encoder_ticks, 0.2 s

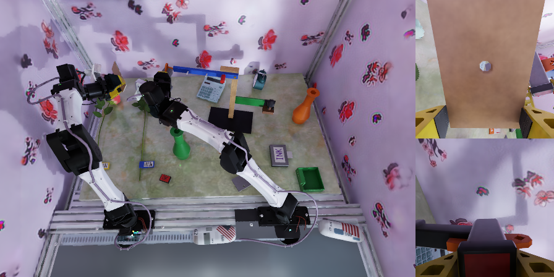R joints 56 147 149 -16 54 -69, 484 156 282, 99 2 -15, 15 -16 98, 38. L joints 21 110 103 -47 63 -13, 473 333 265, 57 -73 -38, -13 -54 83, 57. Camera -188 -22 942, 51 1 -86, -2 -100 -2
2688,3719,3743,1863,2659,1263,38,2283,3300,3216,1509,2766,1902,57

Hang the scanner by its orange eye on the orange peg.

2690,3721,3748,1825,2705,1267,24,2283,3300,3216,1509,2766,1902,46
